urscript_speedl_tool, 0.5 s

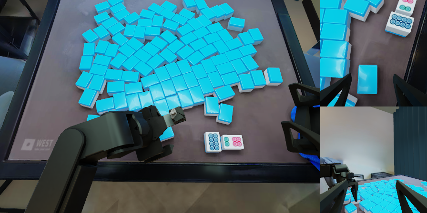R 238 289 118, -81 -43 39, 42 2 91, 79. L 10 437 102, 54 82 20, 33 1 -95, 69. Camera 485, -1 93 37, 100 1 0

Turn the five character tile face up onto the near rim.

speedl(in_tool([0.001, 0.000, 0.000, 0.00, 0.00, 0.00]), a=5) # right
rq_move(52) # right
speedl(in_tool([0.000, 0.000, -0.001, 0.00, 0.00, 0.00]), a=5) # left
rq_move(76) # left
